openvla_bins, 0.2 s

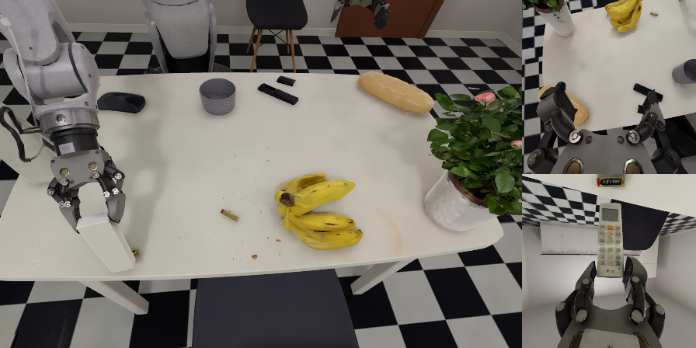R -258 78 423, 23 97 5, 93 -24 26, 50. L 254 -394 704, -12 99 -2, -99 -12 1, 121. Camera 541, 6 -60 -80

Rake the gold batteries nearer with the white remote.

128 131 132 128 128 128 17 128 128 128 128 128 128 255
